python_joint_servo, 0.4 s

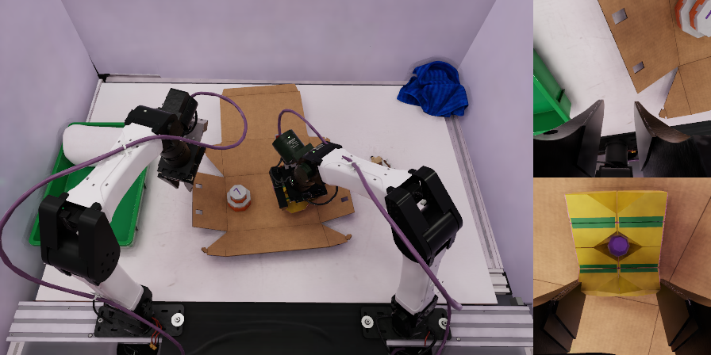R joints 40 107 75 -40 4 20, 296 -60 47, 30 16 -94, 34 -94 -5, 71. L joints -19 92 82 -67 -1 -3, 288 213 147, 24 -6 -97, -27 -96 0, 31. Camera -178 9 943, 52 1 -85, 1 -100 0
right.servo_j([0.703, 1.860, 1.313, -0.690, 0.072, 0.341])
right.gripper.move(0.071)
left.servo_j([-0.334, 1.604, 1.433, -1.163, -0.016, -0.049])
left.gripper.move(0.031)

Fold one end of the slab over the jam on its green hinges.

right.servo_j([0.632, 2.095, 1.668, -1.109, 0.027, 0.583])
right.gripper.move(0.031)
left.gripper.move(0.032)
